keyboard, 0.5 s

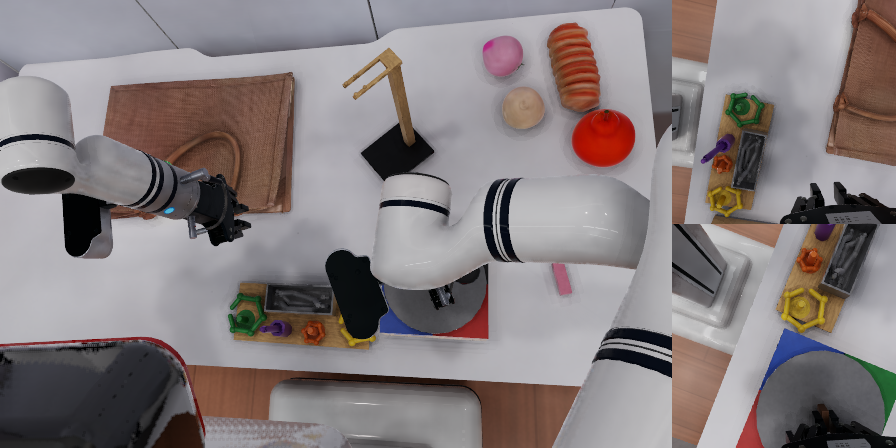R -29 735 115, 0 100 0, -35 0 94, 8. L -282 649 197, 13 99 7, -18 -5 98, 17. Camera 831, -21 94 26, 98 22 0

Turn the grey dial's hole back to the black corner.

R> a1 q18 z20
